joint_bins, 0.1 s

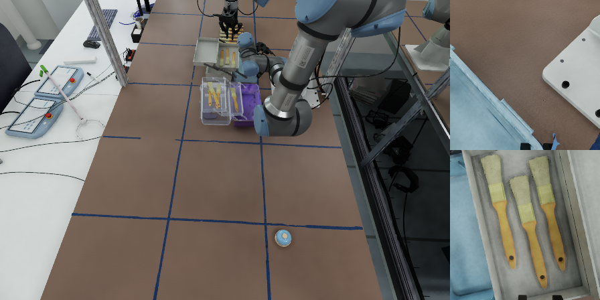R joints 36 -73 120 -98 113 -14, 375 -263 160, 0 0 -100, 97 -24 0, 28. L joints -17 -133 -88 -111 -121 51, 208 -54 56, -32 -30 -90, -69 72 0, 16. Camera 380 1118 1009, 0 -56 -83, -100 -3 2

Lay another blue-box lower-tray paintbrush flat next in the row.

127 132 125 128 127 124 81 128 128 128 128 128 128 0
